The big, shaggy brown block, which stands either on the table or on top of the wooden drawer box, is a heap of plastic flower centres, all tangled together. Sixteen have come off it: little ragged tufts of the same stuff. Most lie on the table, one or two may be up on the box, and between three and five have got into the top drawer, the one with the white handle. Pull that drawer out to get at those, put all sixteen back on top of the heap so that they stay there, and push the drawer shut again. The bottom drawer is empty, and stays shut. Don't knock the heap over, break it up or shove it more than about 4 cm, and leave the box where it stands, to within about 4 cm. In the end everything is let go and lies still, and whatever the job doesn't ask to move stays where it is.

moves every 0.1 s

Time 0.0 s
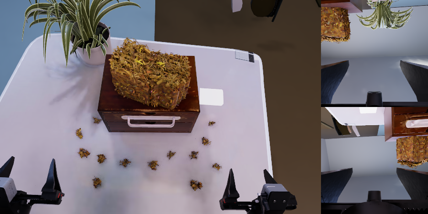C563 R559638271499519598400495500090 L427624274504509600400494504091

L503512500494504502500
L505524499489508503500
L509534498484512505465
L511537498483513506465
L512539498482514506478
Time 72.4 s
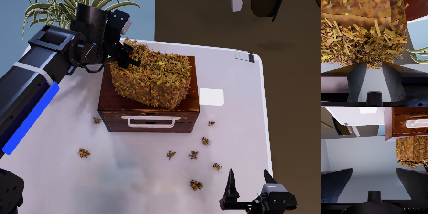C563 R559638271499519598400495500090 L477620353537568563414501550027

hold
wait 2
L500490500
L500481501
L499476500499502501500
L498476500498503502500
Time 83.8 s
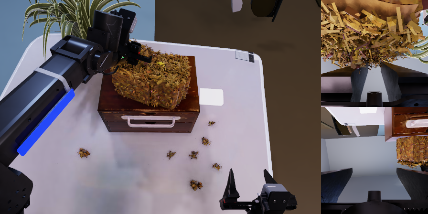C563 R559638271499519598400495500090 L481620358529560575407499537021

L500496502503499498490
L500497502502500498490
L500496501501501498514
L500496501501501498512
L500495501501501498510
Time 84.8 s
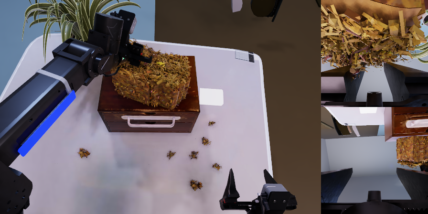C563 R559638271499519598400495500090 L481621358529559576407500536032

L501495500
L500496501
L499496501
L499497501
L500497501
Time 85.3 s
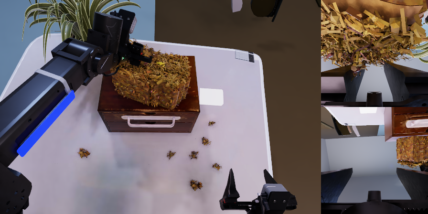C563 R559638271499519598400495500090 L481620358530558575407500537032

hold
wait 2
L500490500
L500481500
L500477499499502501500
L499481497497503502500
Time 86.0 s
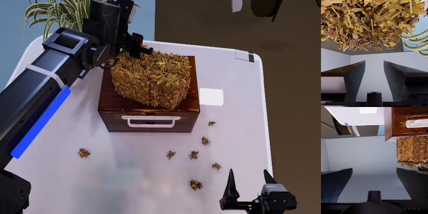C563 R559638271499519598400495500090 L482611358531556577407500537032

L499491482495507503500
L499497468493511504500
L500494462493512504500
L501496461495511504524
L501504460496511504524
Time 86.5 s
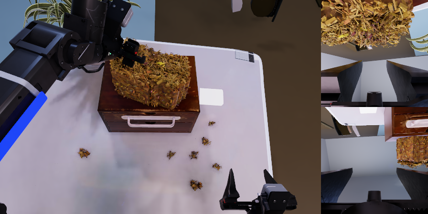C563 R559638271499519598400495500090 L480607344538563567413499550048

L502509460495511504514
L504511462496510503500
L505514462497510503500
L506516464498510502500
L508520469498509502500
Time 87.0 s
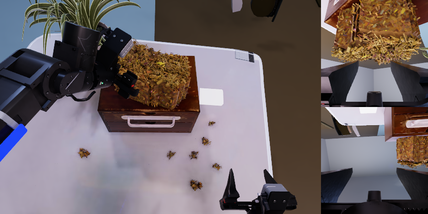C563 R559638271499519598400495500090 L480613326544569558421499561056

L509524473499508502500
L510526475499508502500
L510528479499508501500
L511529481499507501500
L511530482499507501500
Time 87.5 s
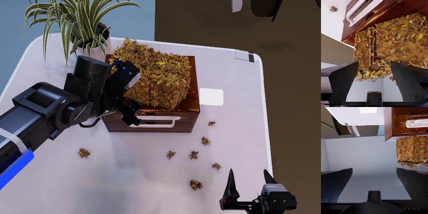C563 R559638271499519598400495500090 L484627315547572551428499569056

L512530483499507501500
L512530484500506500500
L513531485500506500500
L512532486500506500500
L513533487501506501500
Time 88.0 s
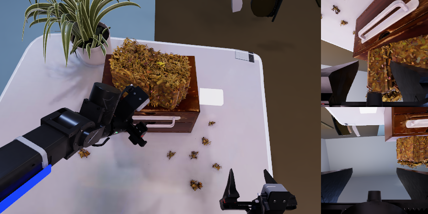C563 R559638271499519598400495500090 L488642307551573546434499575056

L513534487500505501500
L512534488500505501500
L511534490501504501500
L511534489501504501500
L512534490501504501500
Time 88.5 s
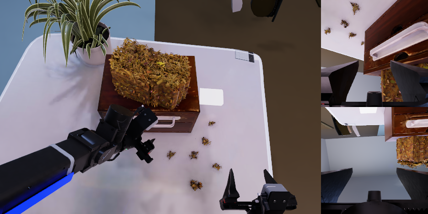C563 R559638271499519598400495500090 L494659301553574542439499579056

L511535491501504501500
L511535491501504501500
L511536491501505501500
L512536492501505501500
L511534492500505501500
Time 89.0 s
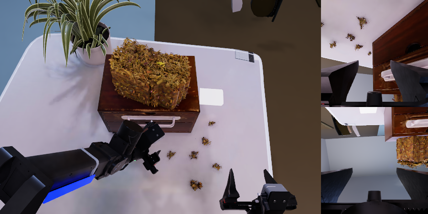C563 R559638271499519598400495500090 L499675297555574539444498583056

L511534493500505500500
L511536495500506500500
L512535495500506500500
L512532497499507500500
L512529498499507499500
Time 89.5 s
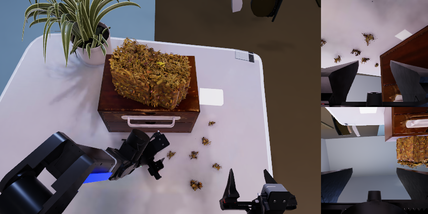C563 R559638271499519598400495500090 L503692295557575534450499587056

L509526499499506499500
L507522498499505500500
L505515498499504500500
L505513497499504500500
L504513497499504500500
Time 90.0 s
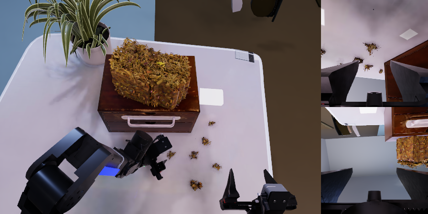C563 R559638271499519598400495500090 L506700296559575530455500589056

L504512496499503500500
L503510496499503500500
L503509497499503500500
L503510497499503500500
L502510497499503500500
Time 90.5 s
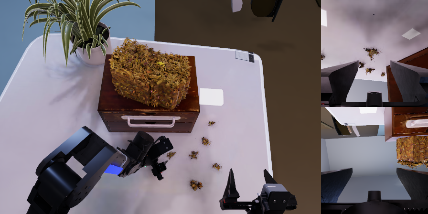C563 R559638271499519598400495500090 L507704296560575528457500590056

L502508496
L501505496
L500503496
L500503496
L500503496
